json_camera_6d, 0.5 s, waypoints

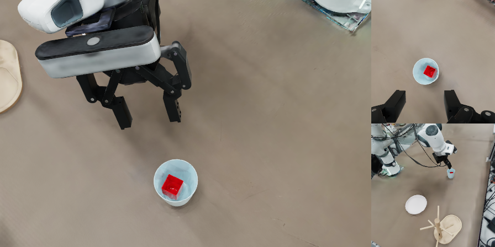R -52 -6 493, 20 73 66, -98 12 15, 57. Camera 636, -1 -45 -89
{"arm": {"position": [-0.052, -0.006, 0.493], "rotation": [-0.030, 0.677, -0.735, -0.980, 0.124, 0.154], "gripper": 0.057}}

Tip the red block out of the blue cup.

{"arm": {"position": [-0.063, 0.073, 0.545], "rotation": [0.208, 0.528, -0.824, -0.939, 0.344, -0.017], "gripper": 0.030}}
